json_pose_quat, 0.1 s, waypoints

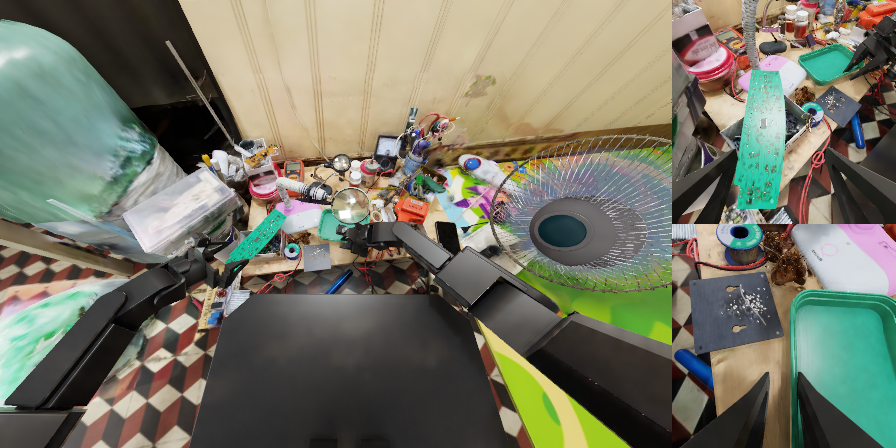R 492 0 29, 18 65 -74, 98 -15 11, 26. L 407 309 149, 66 -48 -57, -59 -81 0, 85. Base. Camera 217 23 646, 50 0 -87, 0 -100 0
{"right": {"position": [0.492, 0.000, 0.029], "rotation": [0.192, -0.694, -0.624, -0.303], "gripper": 0.026}, "left": {"position": [0.407, 0.309, 0.149], "rotation": [0.142, 0.842, -0.277, 0.441], "gripper": 0.085}, "base": [0.000, 0.000, 0.000]}

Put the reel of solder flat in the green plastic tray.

{"right": {"rotation": [0.192, -0.697, -0.623, -0.299], "gripper": 0.038}, "left": {"position": [0.408, 0.308, 0.149], "rotation": [0.140, 0.842, -0.275, 0.442], "gripper": 0.086}}
